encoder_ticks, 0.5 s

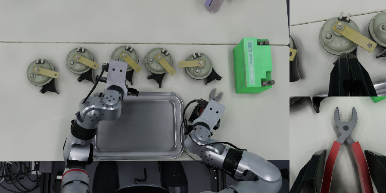R joints -34 -66 63 -32 99 -15 -83, 264 -212 18, 61 -39 -69, -52 -86 3, 52. L joints -51 17 -11 -3 -82 74 65, 374 55 88, 73 -14 -67, -20 -98 -1, 0. Camera 150 0 915, 18 -1 -98, -2 -100 1
1655,1302,2760,1688,3175,1883,1105,52,1465,2241,1925,2014,1120,2891,2789,0

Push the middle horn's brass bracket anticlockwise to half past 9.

1657,1328,2766,1699,3154,1877,1092,48,1450,2266,1925,1997,1014,2892,2863,0
